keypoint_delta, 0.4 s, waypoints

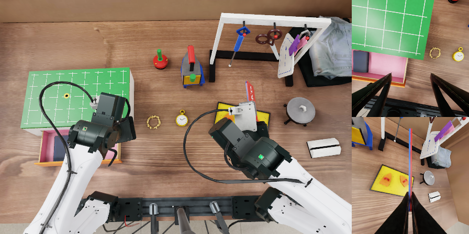R 221 703 215, 35 65 67, 89 -46 -2, 5. L -184 747 208, -8 94 33, 98 1 20, 75. Camera 903, 0 95 32, 100 0 0

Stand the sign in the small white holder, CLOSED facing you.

R563488503523517465515529452 L610534559485498515487499479
